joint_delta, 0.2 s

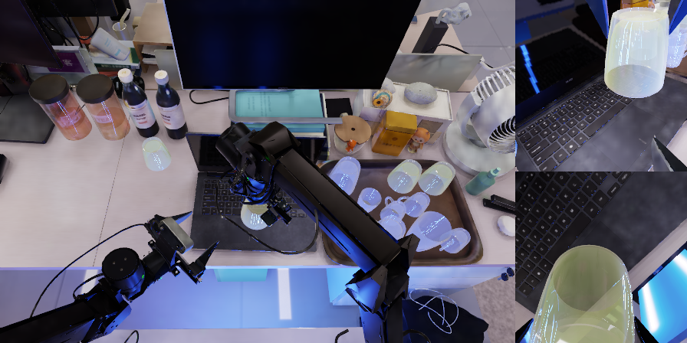R joints 40 116 119 -88 5 90, 312 -50 174, 10 -2 -99, -76 -65 -7, 59. L joints -37 69 13 47 7 10, 266 75 140, 70 -69 -18, -72 -69 -12, 85. Camera -4 -29 847, 51 -3 -86, -1 -100 2

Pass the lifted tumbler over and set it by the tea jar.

R535514512512504545459 L492503497503500507501
